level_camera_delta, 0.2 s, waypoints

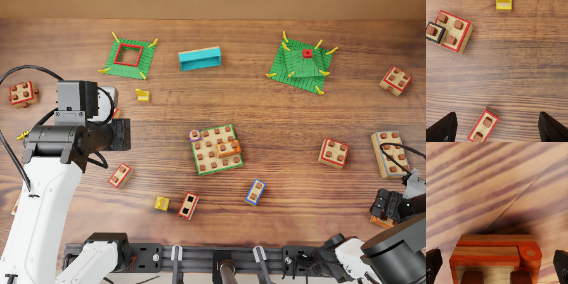R 440 804 107, 0 100 0, 90 0 -43, 84. L -232 651 278, 0 89 46, 100 -1 0, 61. Camera 837, -1 93 36, 100 1 0

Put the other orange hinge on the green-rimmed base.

R498508497498499501501 L500500500500500500501
